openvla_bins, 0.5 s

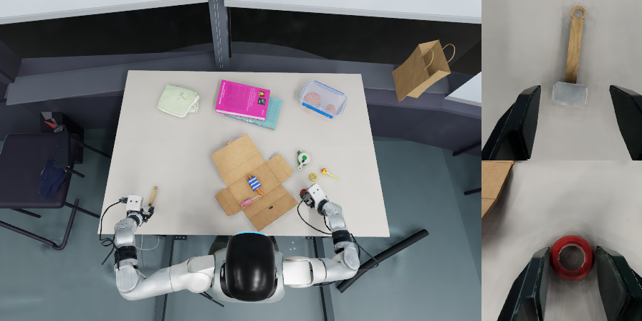R 274 139 1086, -45 -34 83, 81 -54 22, 33. L -378 187 1008, 5 -27 96, 100 9 -3, 53. Camera 1079, 1 -33 -94

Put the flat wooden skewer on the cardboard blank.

128 128 128 128 128 128 75 127 132 143 129 135 142 166
